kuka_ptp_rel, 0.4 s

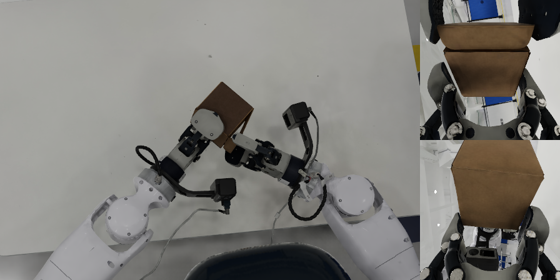R joints -76 -68 69 -88 25 -15 37, 439 -46 200, 56 82 12, 6 10 -99, 84. L joints 46 -54 -26 -94 142 4 -4, 483 -13 204, 66 -74 -14, -3 15 -99, 90. Camera 196 39 1297, 23 -4 -97, -17 -99 0

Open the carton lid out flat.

R: PTP_REL {A1 5.63, A2 1.85, A3 -0.71, A4 7.51, A5 5.43, A6 -2.66, A7 12.77}
R: GRIP(78.3)
L: PTP_REL {A1 -0.02, A2 0.02, A3 0.08, A4 -0.11, A5 0.03, A6 0.07, A7 0.15}
L: GRIP(49.4)
